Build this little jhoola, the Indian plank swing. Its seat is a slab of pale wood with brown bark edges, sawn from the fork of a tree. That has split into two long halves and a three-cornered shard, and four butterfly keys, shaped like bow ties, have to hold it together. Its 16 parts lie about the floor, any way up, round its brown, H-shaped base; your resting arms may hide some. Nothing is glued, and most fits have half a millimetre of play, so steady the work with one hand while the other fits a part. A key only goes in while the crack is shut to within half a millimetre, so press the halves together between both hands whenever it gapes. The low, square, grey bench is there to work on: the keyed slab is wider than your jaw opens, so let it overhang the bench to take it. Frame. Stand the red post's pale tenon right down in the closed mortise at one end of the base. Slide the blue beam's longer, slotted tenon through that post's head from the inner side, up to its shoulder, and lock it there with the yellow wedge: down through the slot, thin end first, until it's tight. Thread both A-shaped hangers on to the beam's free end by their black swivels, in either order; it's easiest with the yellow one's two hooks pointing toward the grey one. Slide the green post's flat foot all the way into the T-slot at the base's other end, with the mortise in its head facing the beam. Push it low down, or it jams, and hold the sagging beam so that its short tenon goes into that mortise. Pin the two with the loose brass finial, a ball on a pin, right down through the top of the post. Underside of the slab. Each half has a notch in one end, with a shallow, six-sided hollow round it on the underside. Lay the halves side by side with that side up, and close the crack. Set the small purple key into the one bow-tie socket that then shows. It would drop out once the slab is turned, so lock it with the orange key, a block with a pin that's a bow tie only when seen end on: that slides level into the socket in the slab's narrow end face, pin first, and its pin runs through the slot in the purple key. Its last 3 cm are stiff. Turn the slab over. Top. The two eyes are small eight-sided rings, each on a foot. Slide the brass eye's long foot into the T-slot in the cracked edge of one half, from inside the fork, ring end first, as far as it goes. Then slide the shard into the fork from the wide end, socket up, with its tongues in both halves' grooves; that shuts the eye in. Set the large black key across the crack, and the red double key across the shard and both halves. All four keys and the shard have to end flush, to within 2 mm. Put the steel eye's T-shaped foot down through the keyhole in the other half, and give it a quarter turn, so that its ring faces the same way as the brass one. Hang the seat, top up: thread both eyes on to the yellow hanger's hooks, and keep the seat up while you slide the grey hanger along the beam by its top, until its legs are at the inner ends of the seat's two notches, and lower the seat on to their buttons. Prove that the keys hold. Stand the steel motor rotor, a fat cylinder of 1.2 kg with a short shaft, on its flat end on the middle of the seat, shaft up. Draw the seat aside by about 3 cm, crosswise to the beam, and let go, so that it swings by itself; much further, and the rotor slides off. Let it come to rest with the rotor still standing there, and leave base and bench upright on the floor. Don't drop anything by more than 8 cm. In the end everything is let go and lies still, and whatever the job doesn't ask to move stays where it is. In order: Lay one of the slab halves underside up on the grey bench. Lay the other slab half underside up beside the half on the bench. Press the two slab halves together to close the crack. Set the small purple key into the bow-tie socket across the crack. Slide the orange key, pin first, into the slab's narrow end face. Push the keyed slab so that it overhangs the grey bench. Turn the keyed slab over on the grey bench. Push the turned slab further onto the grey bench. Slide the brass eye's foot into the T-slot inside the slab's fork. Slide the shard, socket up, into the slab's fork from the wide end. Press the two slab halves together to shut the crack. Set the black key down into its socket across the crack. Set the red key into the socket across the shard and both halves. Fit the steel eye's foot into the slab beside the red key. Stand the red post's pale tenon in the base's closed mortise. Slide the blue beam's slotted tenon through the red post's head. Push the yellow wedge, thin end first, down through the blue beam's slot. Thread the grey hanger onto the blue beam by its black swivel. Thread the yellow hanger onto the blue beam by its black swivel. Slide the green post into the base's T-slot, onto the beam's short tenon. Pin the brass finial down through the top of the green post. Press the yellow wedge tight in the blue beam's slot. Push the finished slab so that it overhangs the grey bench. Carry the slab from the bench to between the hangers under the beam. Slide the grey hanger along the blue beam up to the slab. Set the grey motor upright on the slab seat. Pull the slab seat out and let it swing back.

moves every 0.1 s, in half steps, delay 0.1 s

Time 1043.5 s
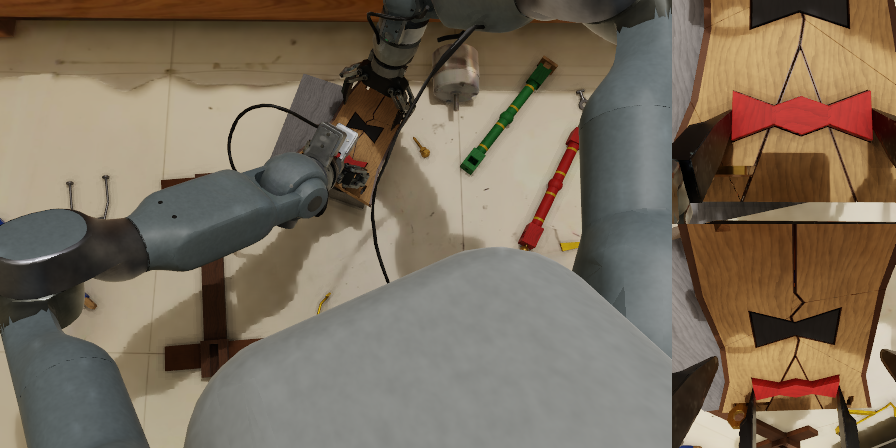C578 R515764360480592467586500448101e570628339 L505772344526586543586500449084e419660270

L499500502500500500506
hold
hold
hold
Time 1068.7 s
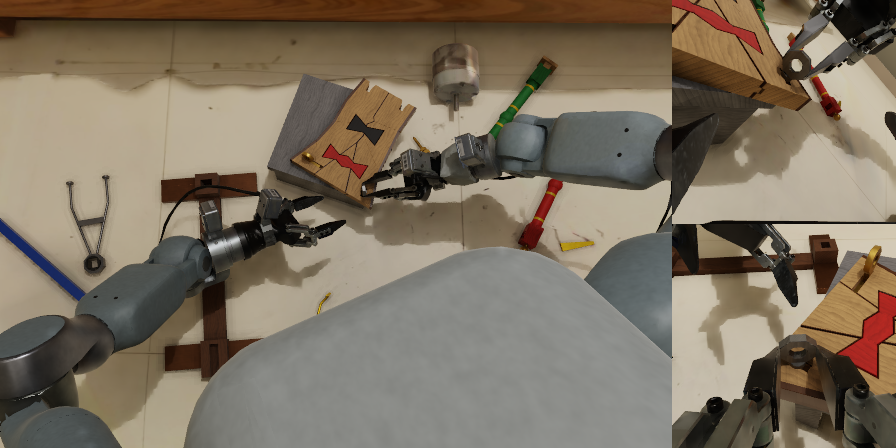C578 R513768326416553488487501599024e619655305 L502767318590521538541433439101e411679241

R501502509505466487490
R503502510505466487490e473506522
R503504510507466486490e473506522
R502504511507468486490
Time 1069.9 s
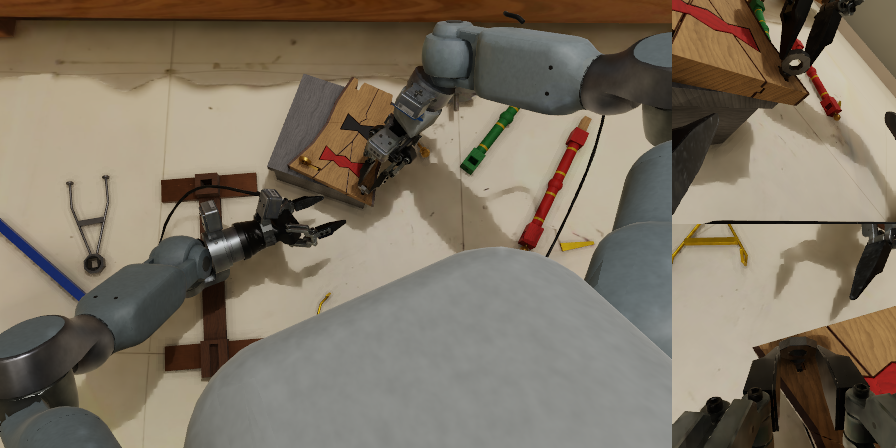C578 R513768327459576449422500563024e599655321 L502767318590521538541433439101e411679241

R500502504506480496490e476508506
R499502504
hold
hold
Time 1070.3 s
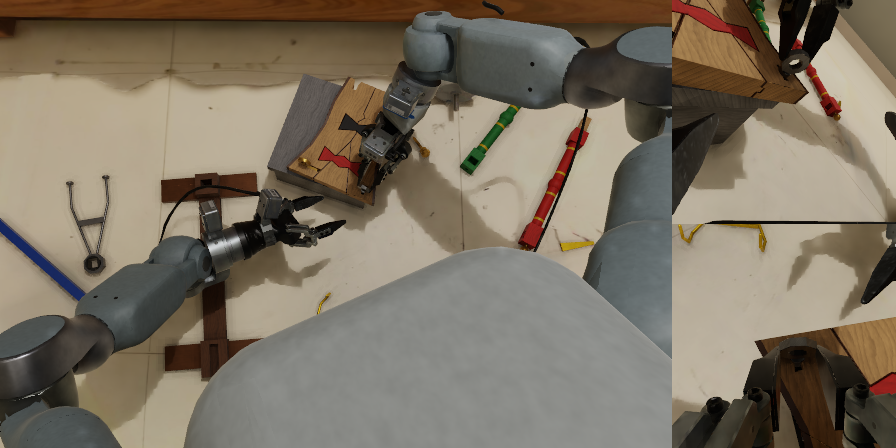C578 R513768327467578447415500552024e595656323 L502767318590521538541433439101e411679241

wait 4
R499500502497496501490
R499500502495492502490
R499500502497488503490
R499502502499486502490
R499500502500486500490
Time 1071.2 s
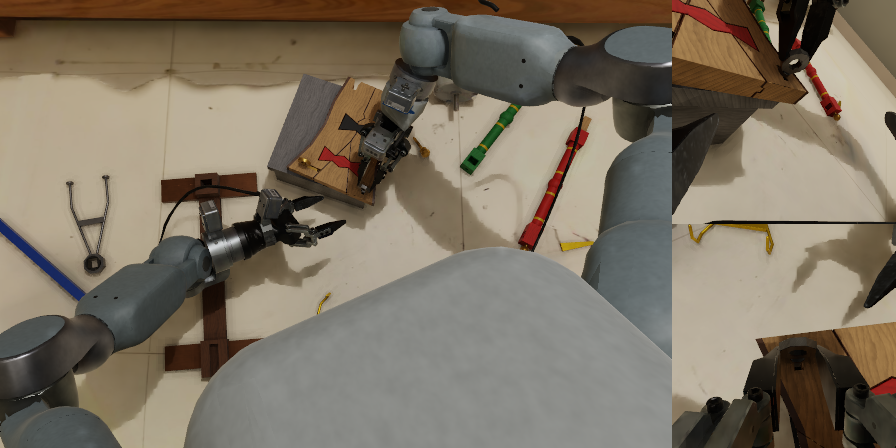C578 R513768327469576443412499547024e592657324 L502767318590521538541433439101e411679241

R498500499501486498490
R498500499500492500490
hold
hold
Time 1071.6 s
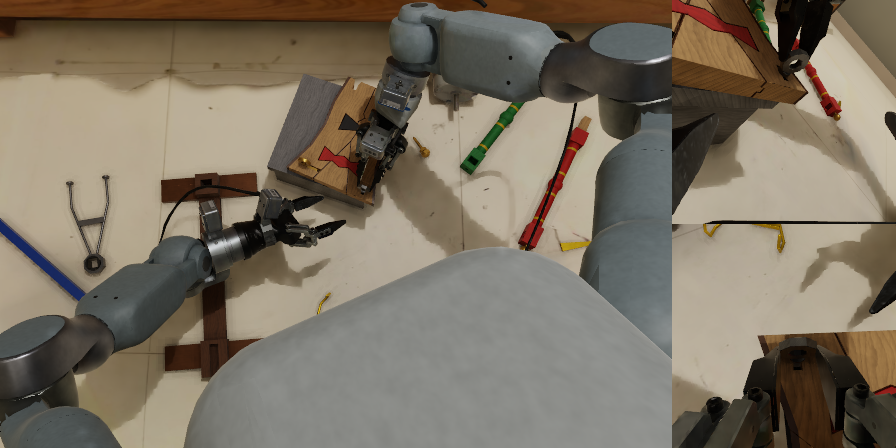C578 R513768327474577441408500540024e588657325 L502767318590521538541433439101e411679241

hold
hold
R500500500500500500514
R500500500500500500512
R500500500500500500510
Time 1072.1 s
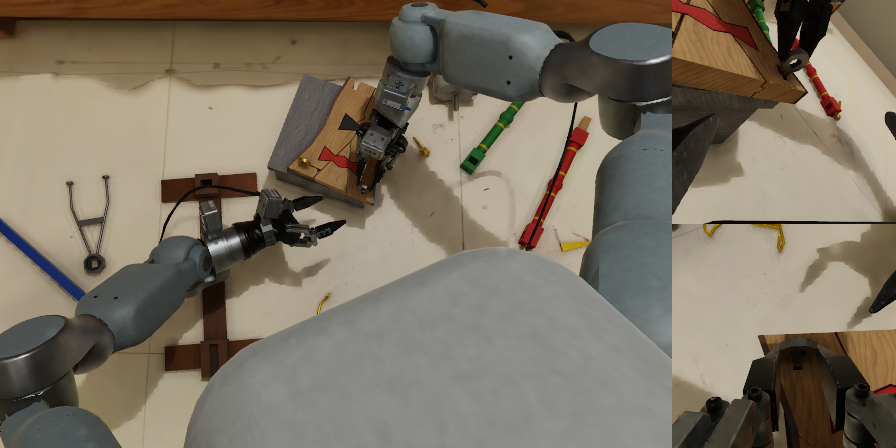C578 R514768328474577441409500540028e588657325 L502767318590521538541433439101e411679241

hold
hold
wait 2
R503486510
R508474520
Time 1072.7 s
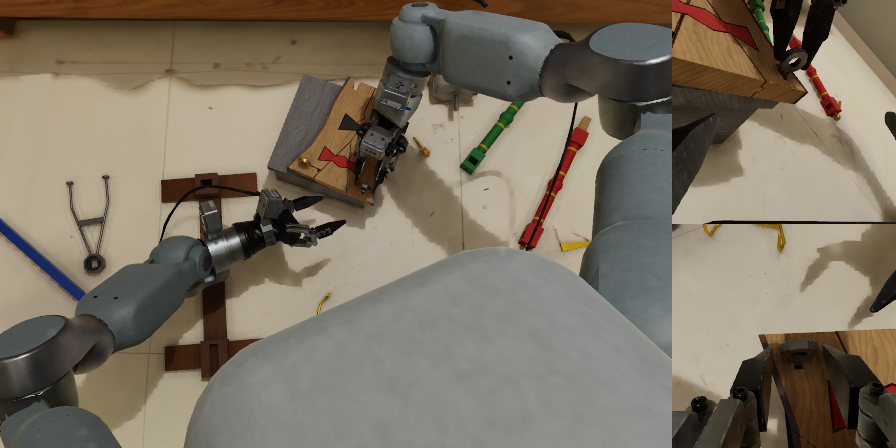C578 R514768328474577441408500540034e588657325 L502767318590521538541433439101e411679241

R510464529
R512462532
R506476519
R501490509
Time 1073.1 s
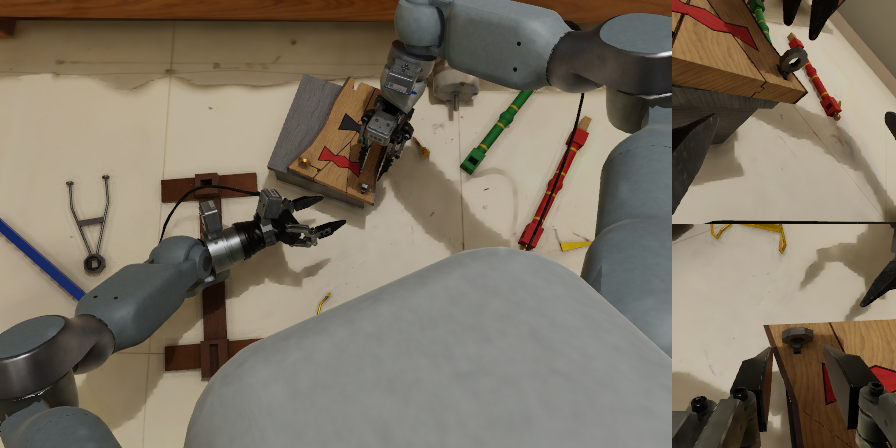C578 R516762332474577441408500540034e590654326 L502767318590521538541433439101e411679241

hold
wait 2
R530506505508500495500
R560514510518502492500
R571518509521502491500
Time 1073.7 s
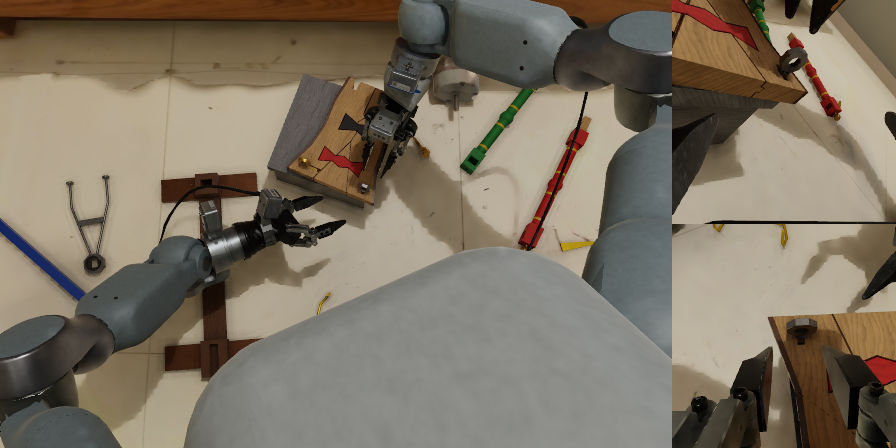C578 R519762333475580445409500541034e593653325 L502767318590521538541433439101e411679241

R567516504519500490506
R563516502519500490506
R566516505519500490505
R567518504518500492505
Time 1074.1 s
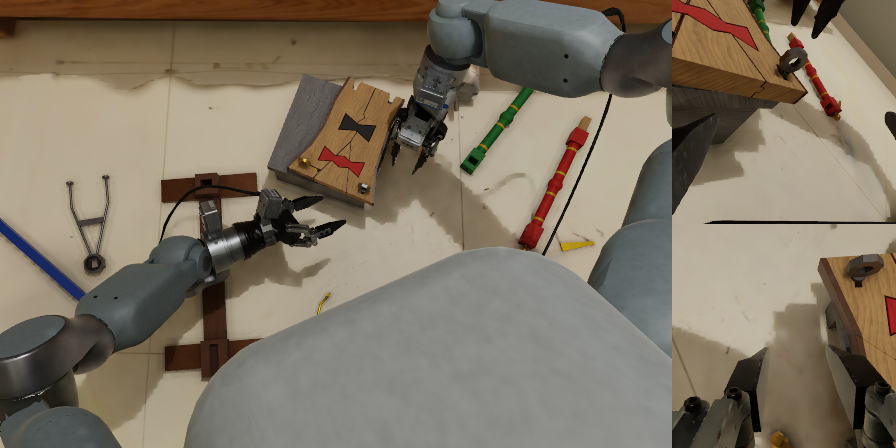C578 R534766336481589458409501542039e604647321 L502767318590521538541433439101e411679241

R568518502519502490500
R570518501519502490500
R566518501518500492500
R568520502519500490500
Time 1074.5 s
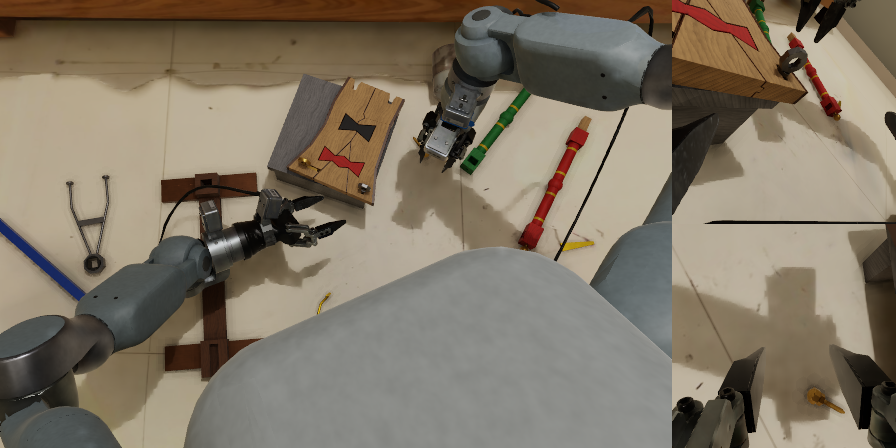C578 R548769339487595471410501543043e614643316 L502767318590521538541433439101e411679241

R570520502519502490500e540492466
R568518502519502490506e541492464
R567518504521502491506
R563516504520500492500
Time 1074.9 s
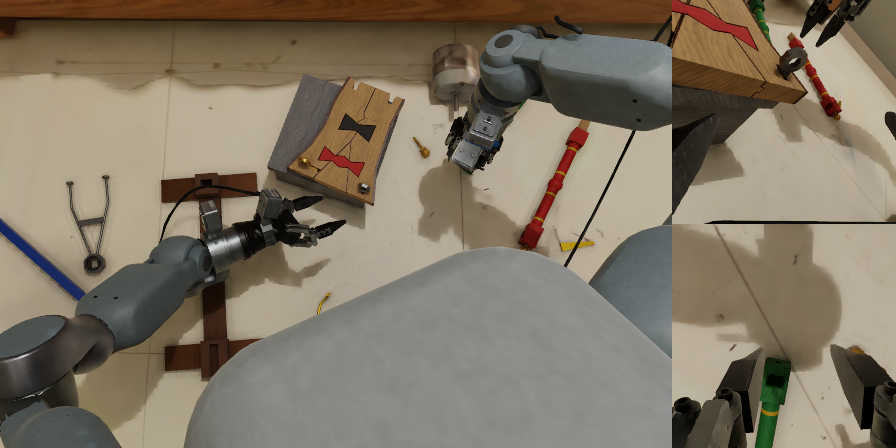C578 R562773341494599485410501544046e621641310 L502767318590521538541433439101e411679241

R568518502519500490500
R572520501519502490500
R568520500519502490500
R572520501519502490500
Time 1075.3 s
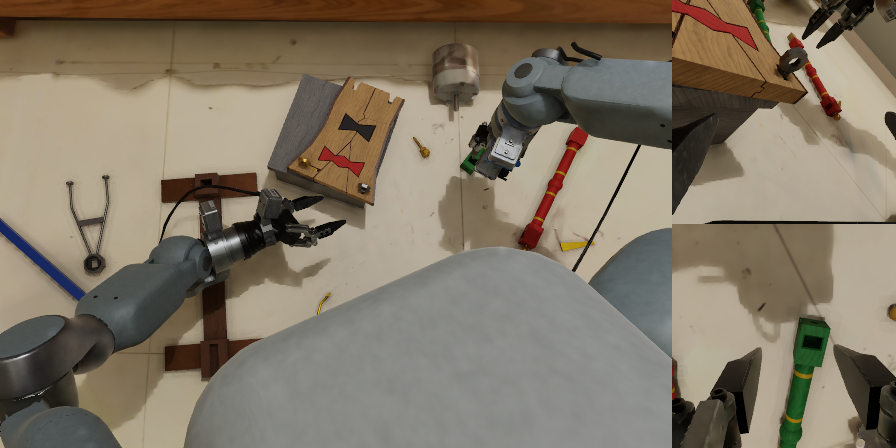C578 R576776343501600500411501545049e627637305 L502767318590521538541433439101e411679241

R570520502519500490500
R572518501517500489500
R570518501517502489500
R571520503519502490500
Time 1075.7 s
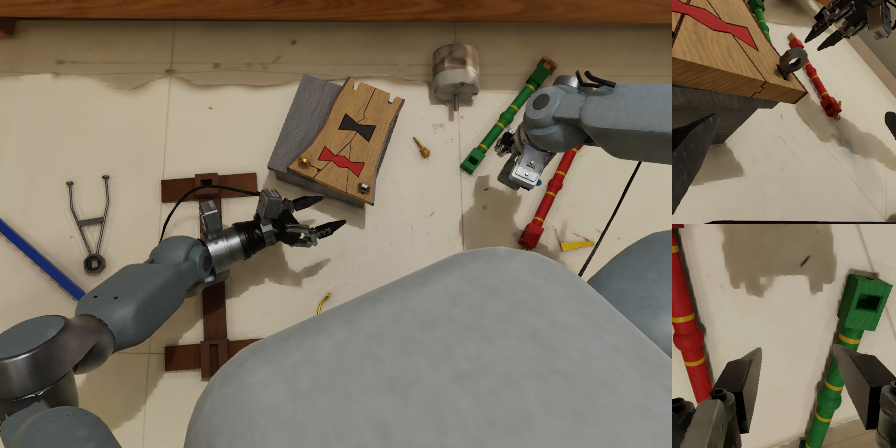C578 R589779345508599514411501546049e630635302 L502767318590521538541433439101e411679241

R572520501519500490500
R574520502519500490500
R575520505519502488500e510508480
R570518502517502489500e509512482
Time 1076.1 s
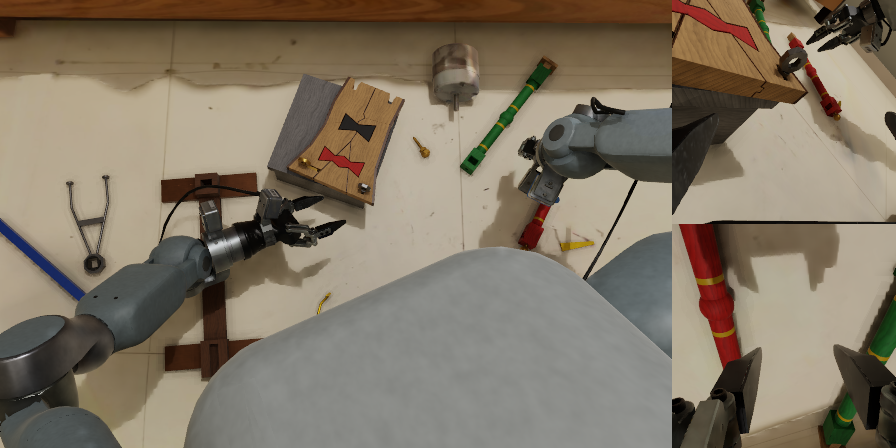C578 R603783347515595528411500546049e632635299 L502767318590521538541433439101e411679241

R546512498511502493500
R538508501508500495500
R534508506510500495500
R537510503510500495500
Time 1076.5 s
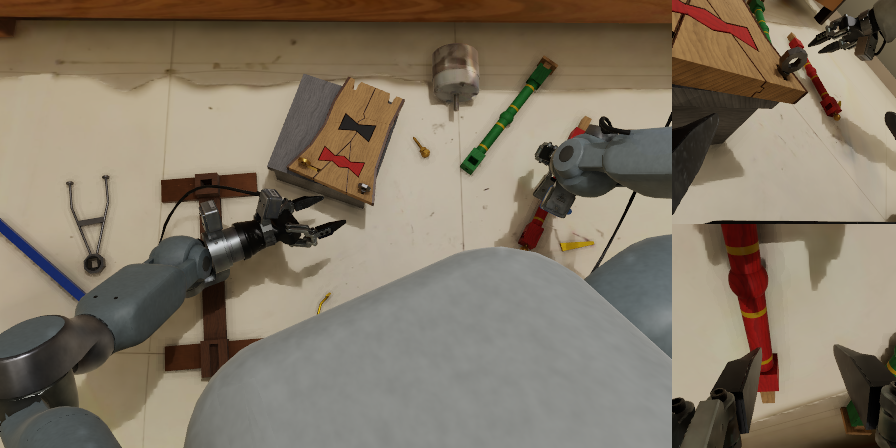C578 R612785348519591536412500547049e633636297 L502767318590521538541433439101e411679241

R528510500506500496500
R522508499506500496500
R516506502505500498500
R516508497503500497500
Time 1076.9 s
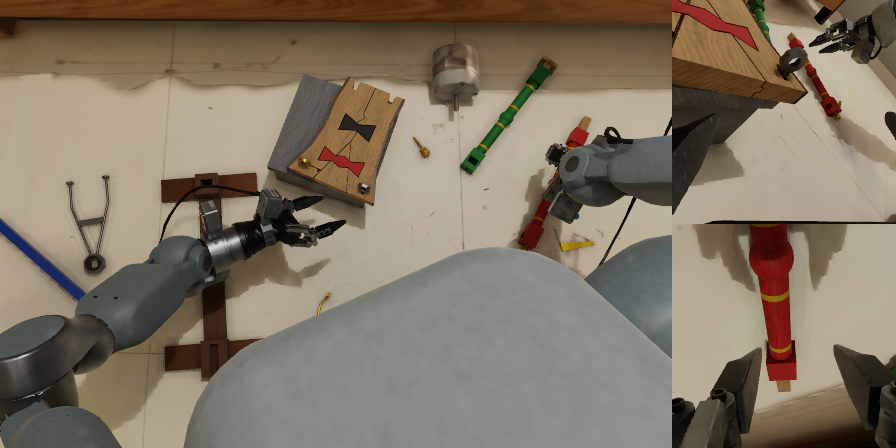C578 R618786349522589541412500548049e633637297 L502767318590521538541433439101e411679241

R516506502505500498500
R513506500
R513506499503498497500
R509504499
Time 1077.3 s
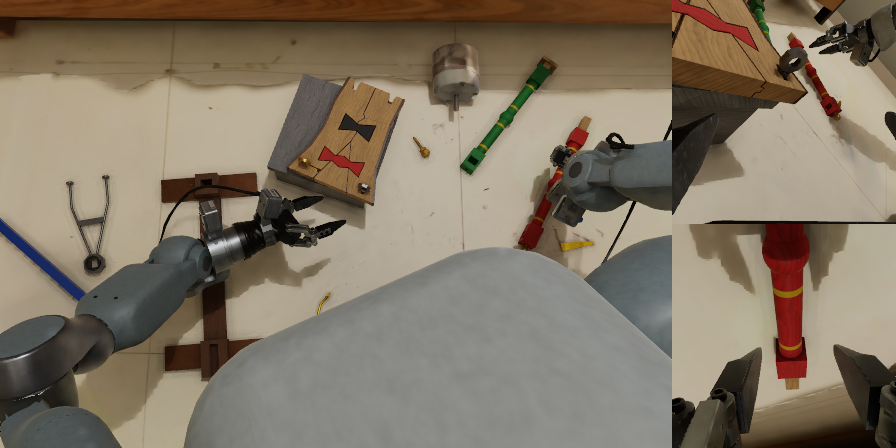C578 R621787349523587543412499548049e633638296 L502767318590521538541433439101e411679241

R501504498
hold
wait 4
R505520508500500500492
R511534517500500500492
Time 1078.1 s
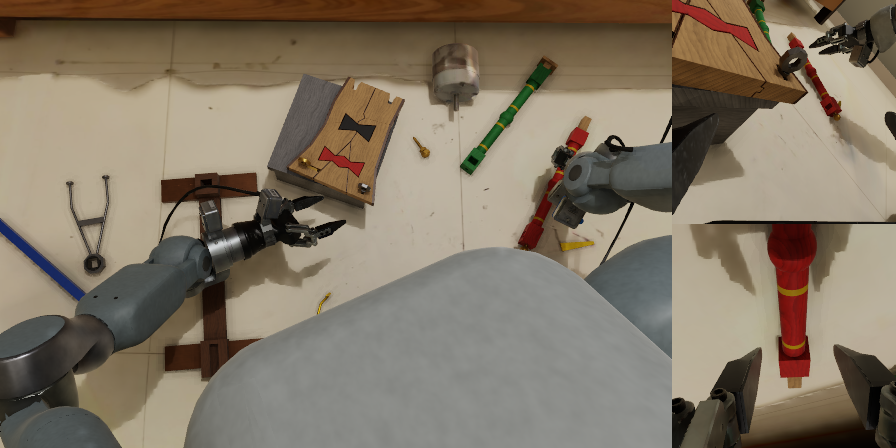C578 R621788349524587544412500548048e633639297 L502767318590521538541433439101e411679241

R512530513500500500494
R513524511500502500493
R511524511500502500495
R506522513
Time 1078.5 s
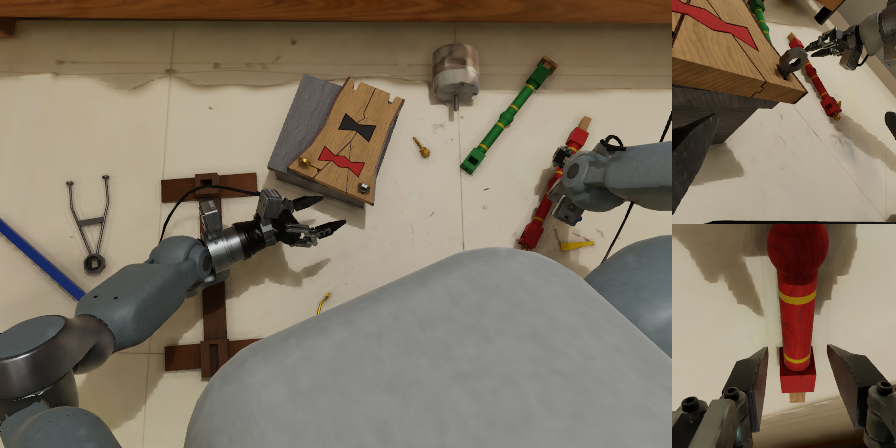C578 R623794352524586544412500548039e630643298 L502767318590521538541433439101e411679241

R505514508
R504510506
R504512506
R504514506
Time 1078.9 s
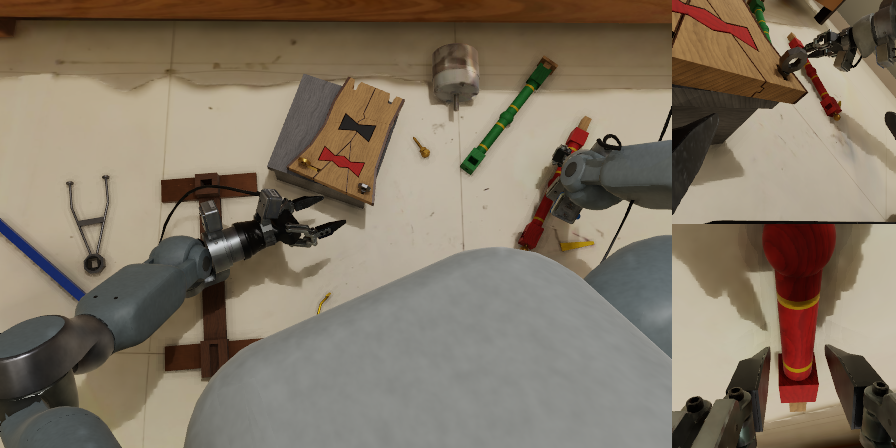C578 R624797353524586545412500548037e629646298 L502767318590521538541433439101e411679241

R504514506
R504512506
R502508505500500500494
R499502502500500500494
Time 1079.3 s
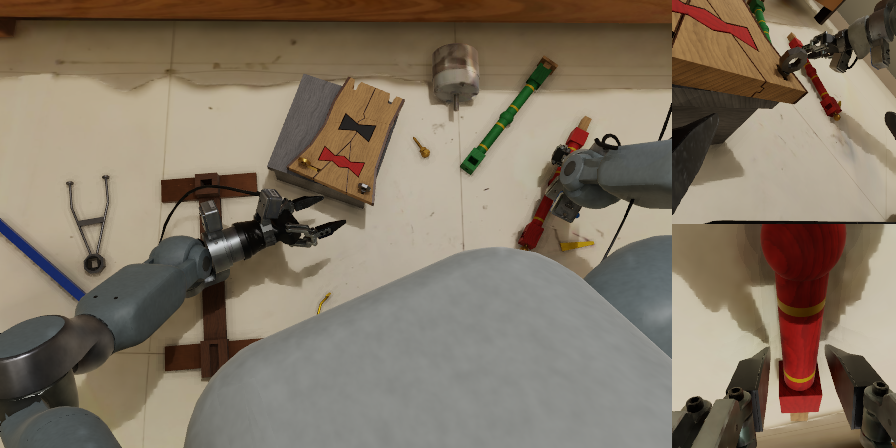C578 R625799355524586545412500548036e628648299 L502767318590521538541433439101e411679241

Re505502491
Re505502491
hold
hold
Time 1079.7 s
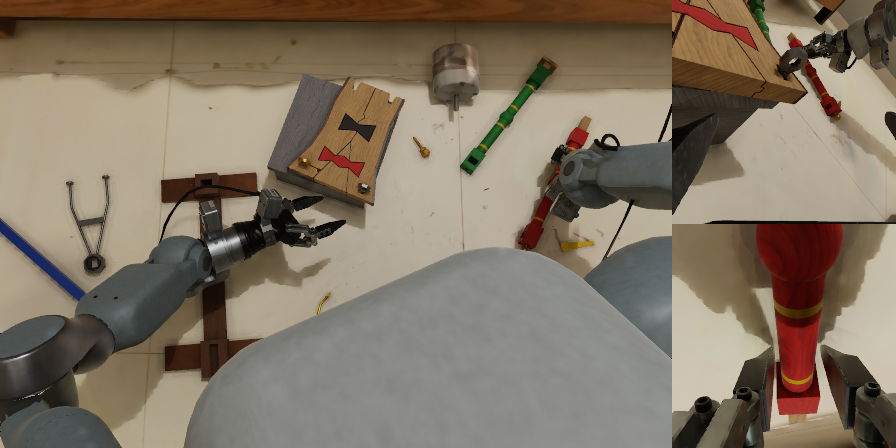C578 R624799355524586545412500547032e628649298 L502767318590521538541433439101e411679241

hold
R501498503500500500469
R502500501500500500469
R502500501500500500479
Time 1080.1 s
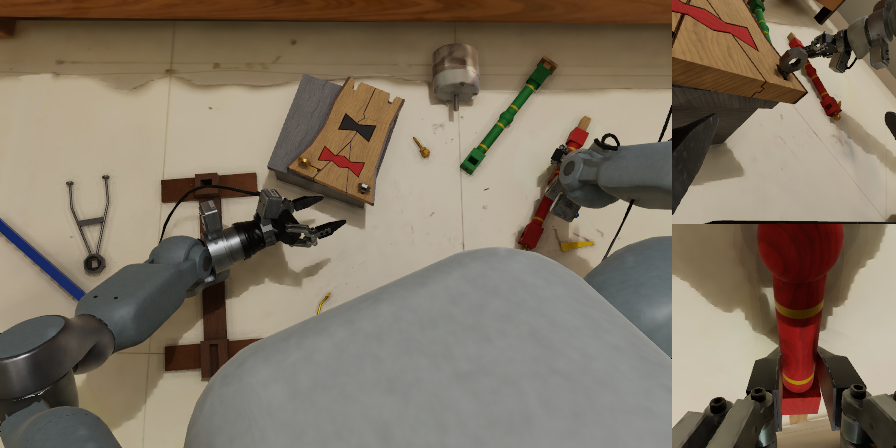C578 R624799355524586544412500547022e628649298 L502767318590521538541433439101e411679241

R502500501500500500479
R502500501500500500479
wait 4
R498472499 L486494474490490498500
R498442499 L472488449482482497500
R494448504 L481488448484486496500
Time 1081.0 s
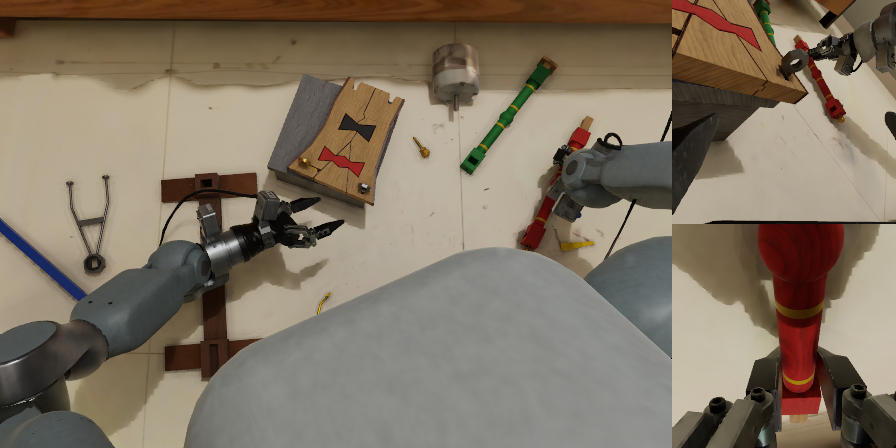C578 R625796354524587544412500548022e629647297 L500767316588523542545431444101e408677238

R471454508501502509490 L491484456484488496500
R453448510500504513490 L484482458482486496500
R456440516501504513490 L473486453482484497500
R446446518503504516490 L466490464484484498500
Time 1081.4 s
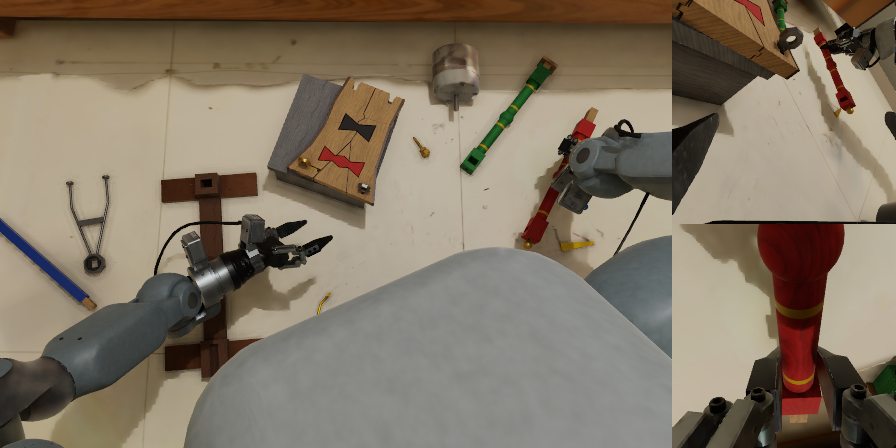C578 R622785355521588543413496549022e634638296 L494765307583527548549424458101e399672227

R441450514502504518490 L461486473484486496500e475480446
R434448518502506518490 L450490479484484496500e475480446
R454464515501504513490 L466494489490488498500
R454464515501502513490 L463496495490492498500
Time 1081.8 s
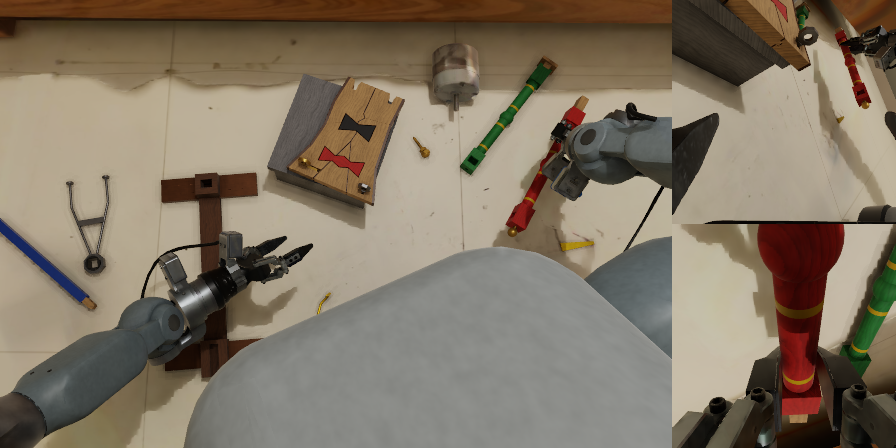C578 R612776358513589544416487552022e636631294 L485764302578532554552419472101e394668218

R450456513501504515490 L446496501488488498500
R437446519502506518490 L426498504485484499500
R454464515501504513490 L454498502492490499500
R455466513501504513490 L459500508492492499500
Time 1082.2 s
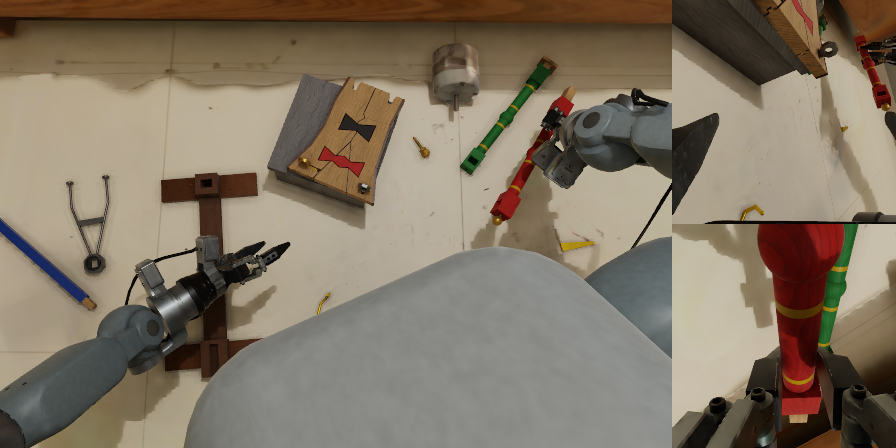C578 R603768360506590543419479554022e638626292 L475763302574536557553417484101e391664213

R446460512501504515490 L444504513488490498500
R433450520501504520490 L425504517487488500500e491488478
R452464514501502513490 L448504513493492502500e496494482
R453466512501502513490 L453508517493490502500
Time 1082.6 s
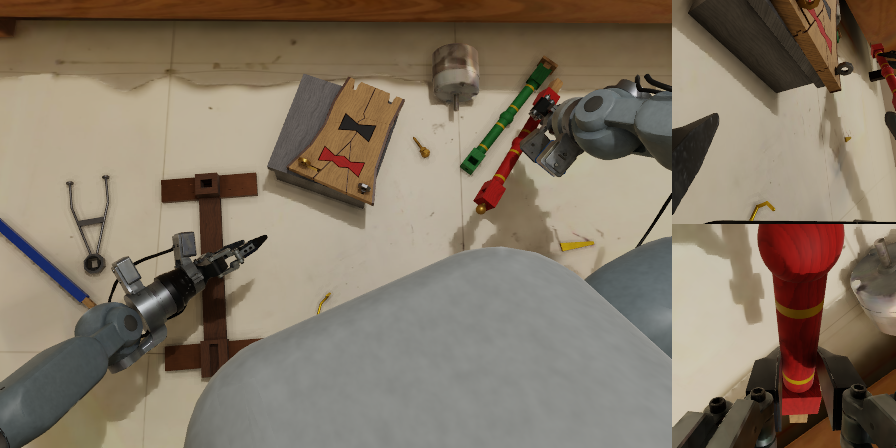C578 R594761362498590543423471557022e639624291 L464764304571539559553415493101e389661211

R441464510500504517490 L448516519487488500500
R430454517501504522490 L433518526487486500500
R450468513501502515490 L452512520493490502500
R453470512500502513490 L457516524491492501500
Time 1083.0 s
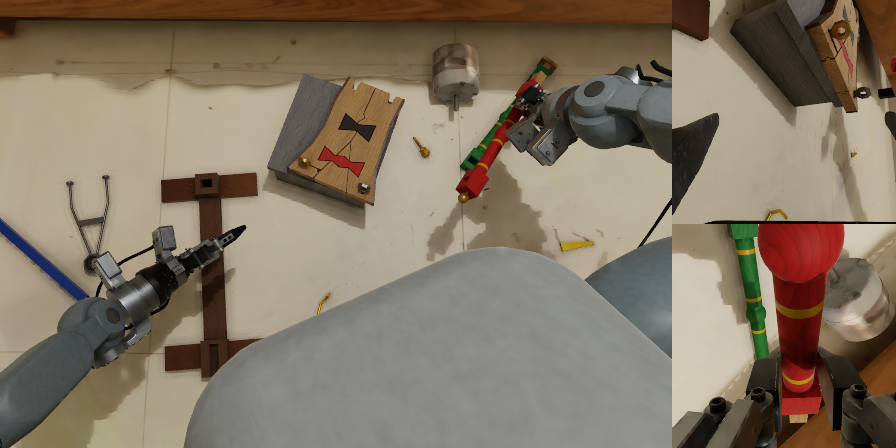C578 R584755363489590543428463559022e639622290 L455766308566543561552415504101e389661211

R439466509498504516490 L453522529488490498500
R427458513499504521490 L440526542489486500500
R452472510499502515490 L458520527493492502500
R452474510499502515490 L462520527493492502500
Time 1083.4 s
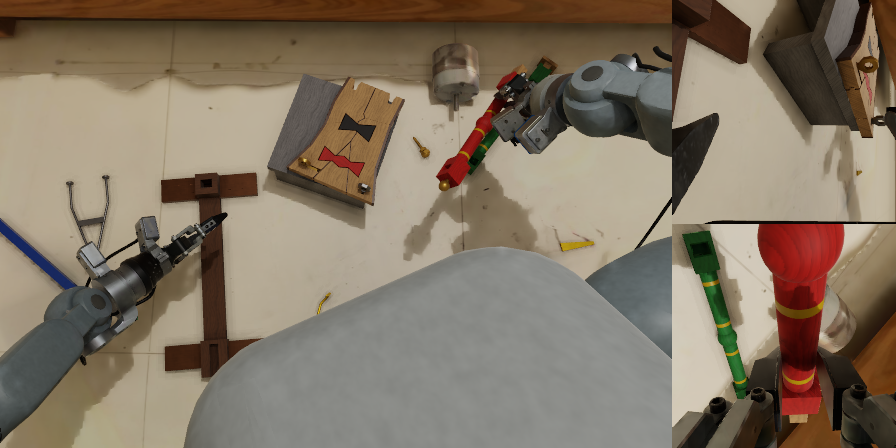C578 R573749365481589542434457561022e639621290 L446770313562547562551415514101e390662213

R437470509497504518490 L457526535490490498500e515520512
R423462512499502521490 L448530542487488500500e517524517
R443474509499500515490 L461520530493490502500
R444478507496502516490 L462522528494492500500
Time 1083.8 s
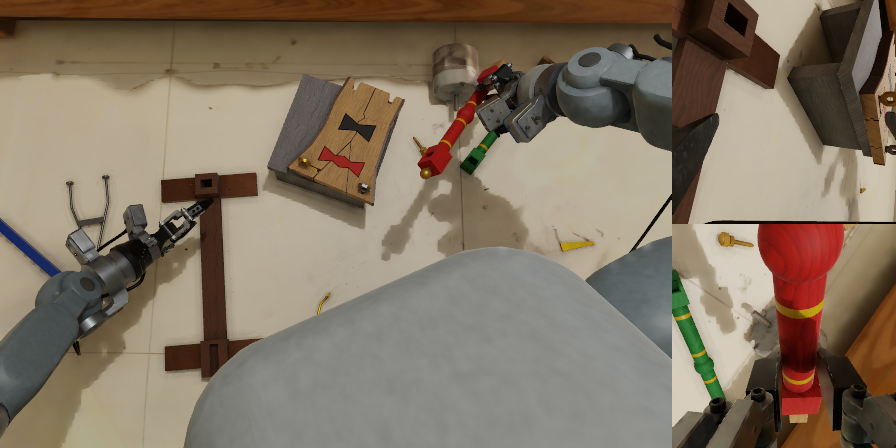C578 R563744366472587540440452563022e639622291 L438775320558552563549416523101e392665216

R431476506493502519490 L457528535490490498500
R420470509494502521490 L445530544489486500500
R448478508497502514490 L457518529493490502500
R447482506497500514490e495524502 L481508512
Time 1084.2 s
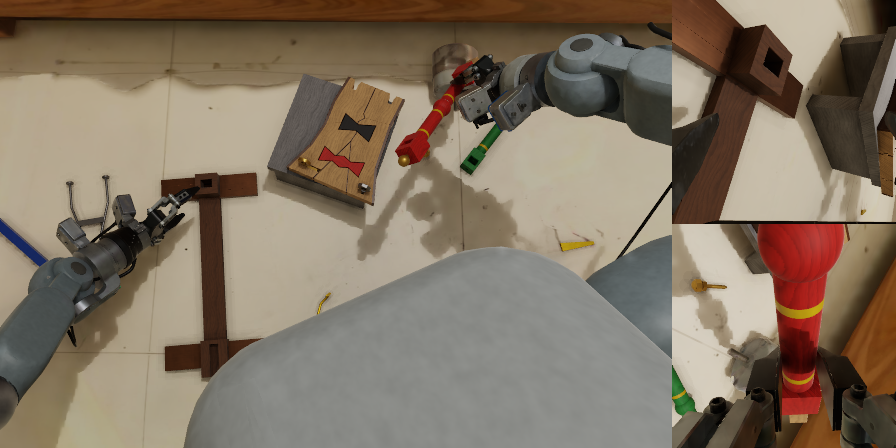C578 R551740366463585537447448567022e638625293 L431780326554555563547417532101e394668221

R432480505494500517490e493532508 L495502502
R421480500490502522490
R448488502493502514490
R450490503493500512490
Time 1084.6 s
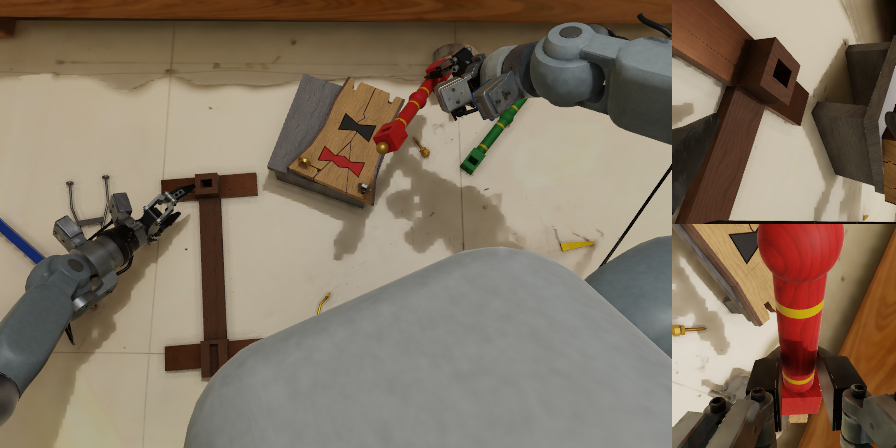C578 R539737367454582533453445570022e636630294 L429781326554556563547418533101e395668222

R434488501492502516490
R418484502490502520490
R446488501493500512490
R448490502493500512490
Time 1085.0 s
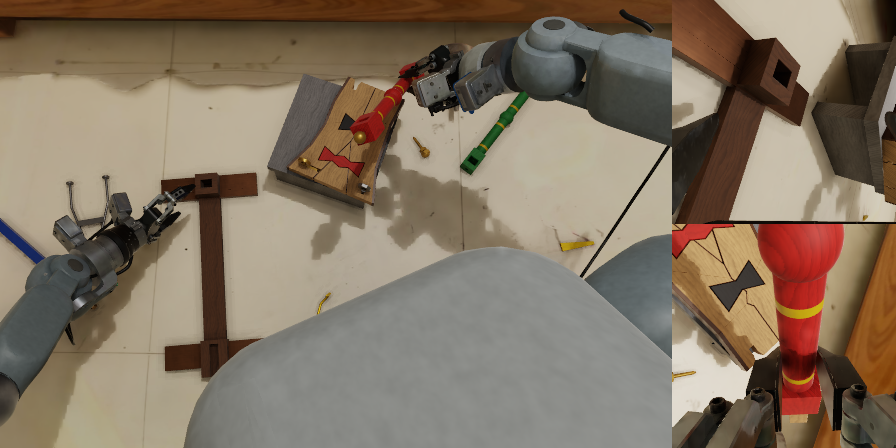C578 R528736366446579529459446573022e633635297 L429781327554556563547418533101e395668222

R432492498487502517490
R416492496487500519490
R446494501493500512490
R449496500491502512490
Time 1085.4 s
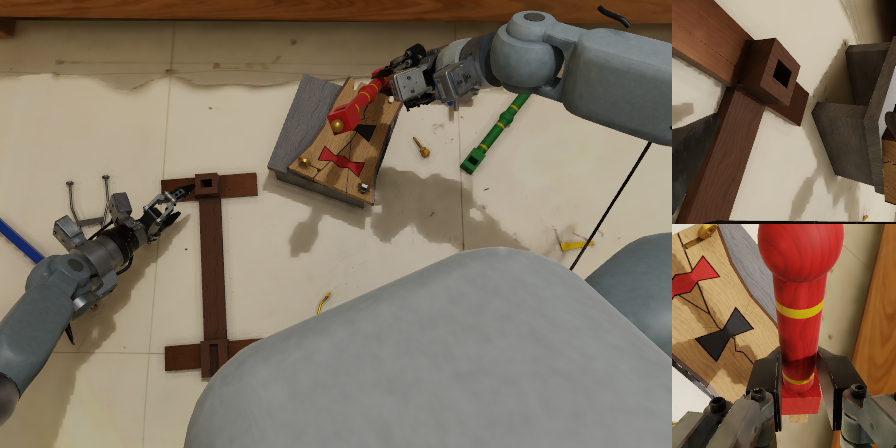C578 R516735365438575523465448578022e629641301 L429781327554556563547418533101e395668222

R436500495486502514490
R418500491486500516490e465556515 Le497494509
R446498497491500512490e476542506 Le497494509
R449502494489502511490
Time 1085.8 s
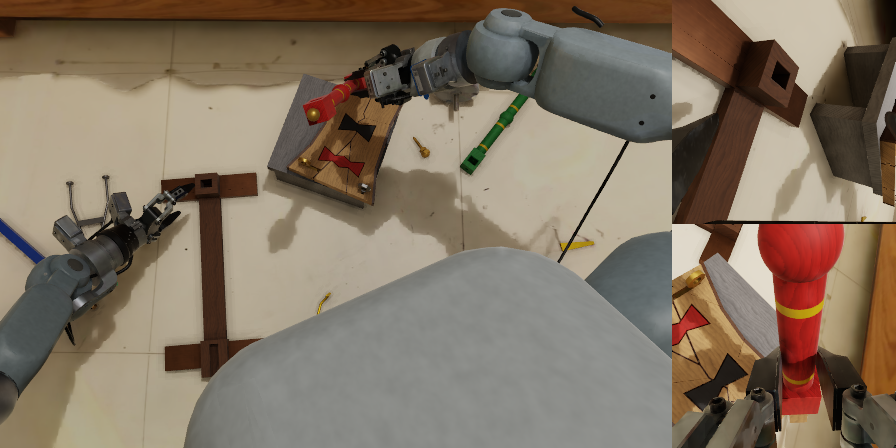C578 R504736364432571517470451582022e624648303 L429780327553556564546418533101e394668222

R438510490485502512490
R420510485482502513490
R449504494488502508490
R451504494490502509490
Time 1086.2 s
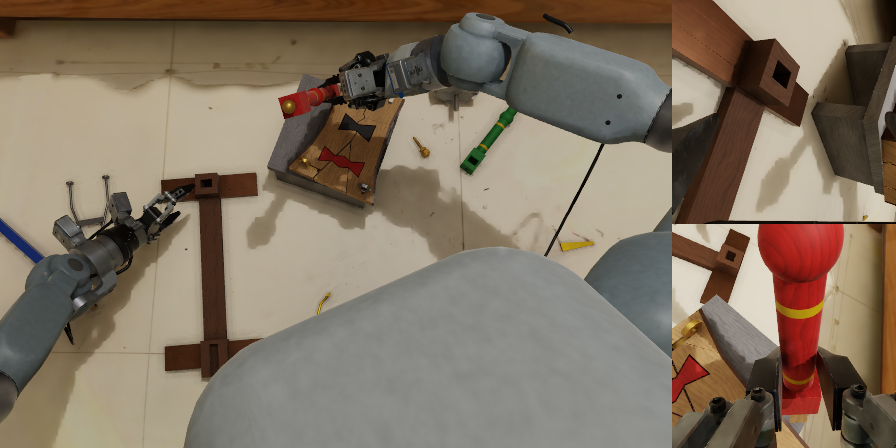C578 R492738361427568511474458587022e618656306 L429781327554556563547418533101e394668223

R440510490488502510490
R422512481482502513490
R449508487488502508490
R453510489489502507490
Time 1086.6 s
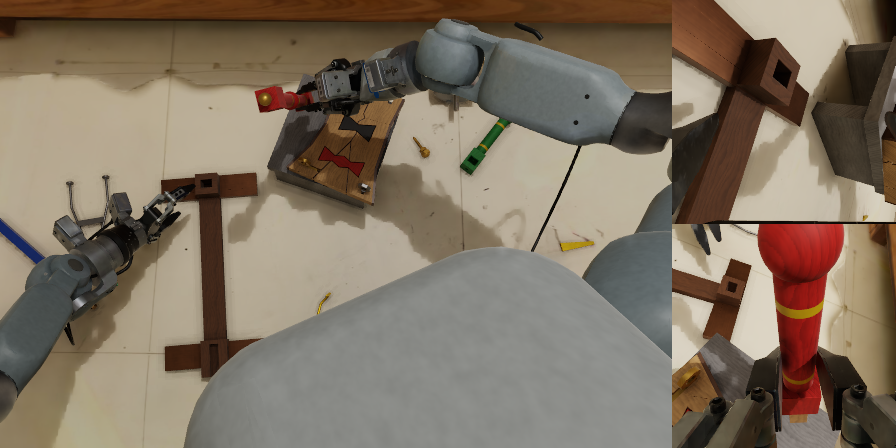C578 R481740359423564506478464591022e611663307 L429781327554556563547418533101e394668223

R442516485486502508490
R425520478483502511490e445550499
R452512486489502507490e463536495
R456516486490502505490
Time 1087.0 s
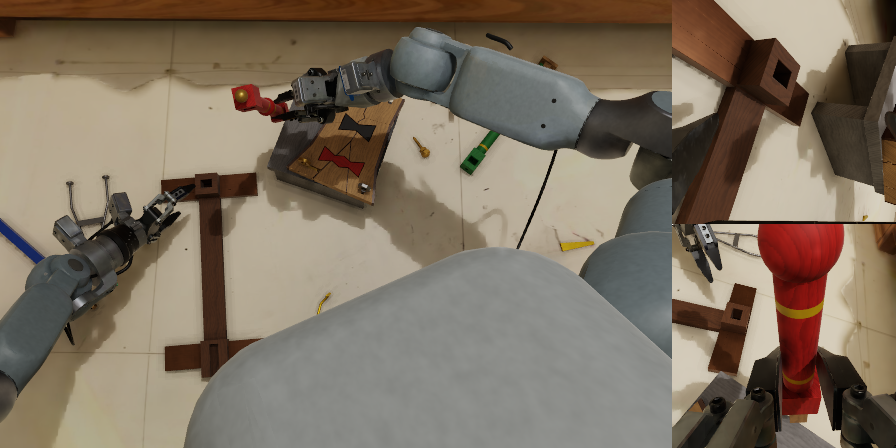C578 R470744355420560502481471594022e603669308 L429781327554556563547418533101e394668223

R444522483487504506490
R429524473484504509490
R454518481490502505490 Le498494510
R459522483490502503490 Le498494510
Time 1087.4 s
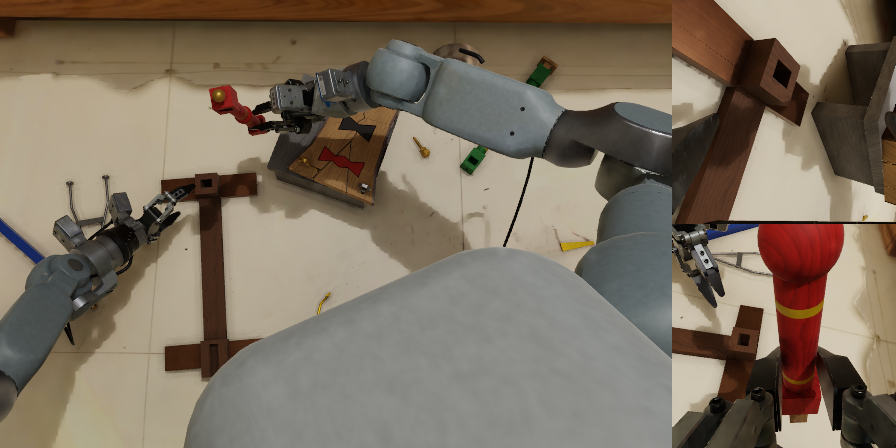C578 R460748352418557499484479596022e594676308 L429781327553556564546418533101e394667223

R446526478487504506490
R432528470485504507490
R456520479490502503490
R460522481490504503490
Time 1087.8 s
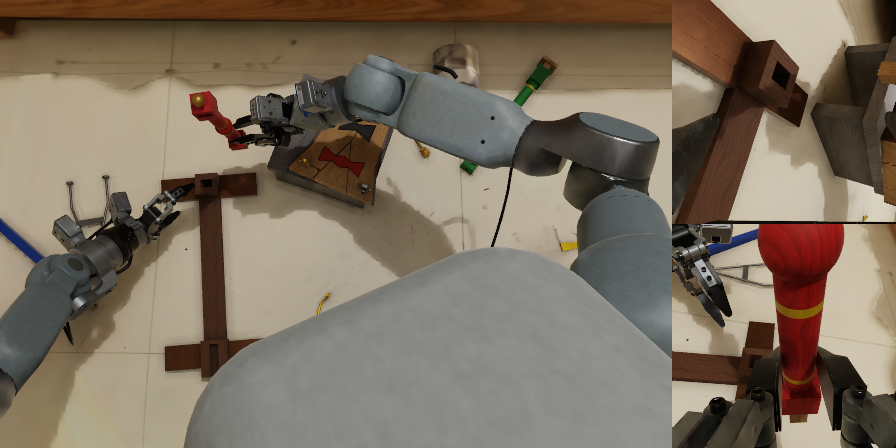C578 R451753347416554496486486598022e586681307 L429780327553556563547418533101e394667224

R449528477488506504490
R440532465488504504490
R458522476492502504490
R468518484493502502490
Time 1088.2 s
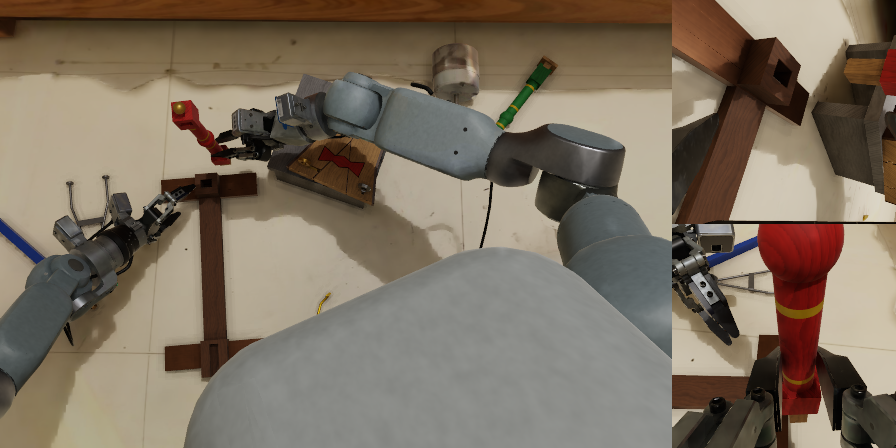C578 R442759343415552495489492599022e578685305 L429781326554556563547418533101e394667224

R469516486493502502490
R466514483495502502490e468518484
R471510485495502502490e474516484
R479508488495502502490
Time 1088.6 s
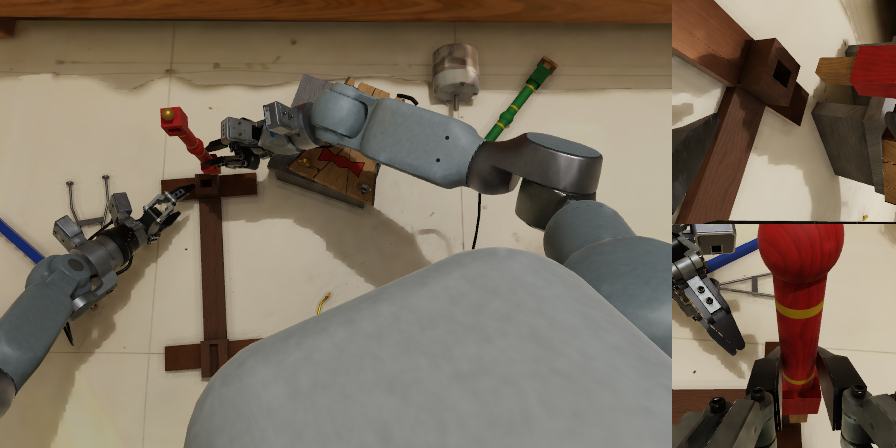C578 R436763340415552494491496599022e572687303 L429781327554556563547418533101e394667224

R484506492
R482502491497502501490
R482502491497502503490
R482502491
